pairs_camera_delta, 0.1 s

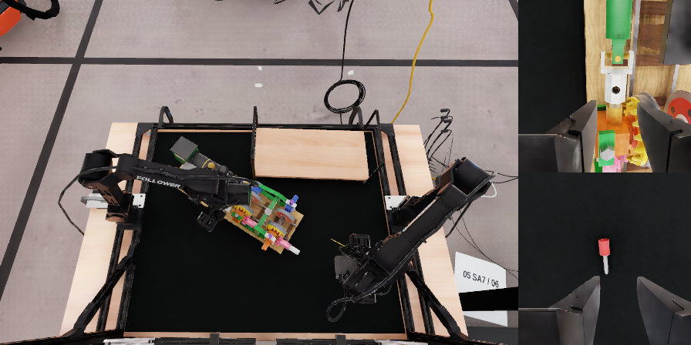R 278 289 919, -8 39 92, 4 -92 40, 25. L -108 107 989, 8 28 96, 53 -82 20, 26. Camera 1043, -1 -41 -91

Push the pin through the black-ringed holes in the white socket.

R: position x=+4 y=+3 z=+3 rotation rx=-0.4 ry=-0.4 rz=-0.9 grip=-1 | L: position x=+0 y=+0 z=+0 rotation rx=+0.0 ry=-0.1 rz=+0.1 grip=-1
